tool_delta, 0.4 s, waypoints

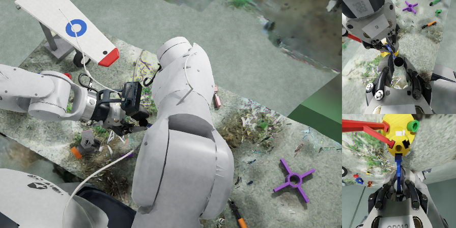R -21 824 290, -17 98 -12, 48 -3 -88, 7. L -70 788 262, 83 55 -8, -6 -5 -100, 25. Camera 956, 0 94 34, 100 0 0

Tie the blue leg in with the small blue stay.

R500501503500500500493 L500499500500501501475
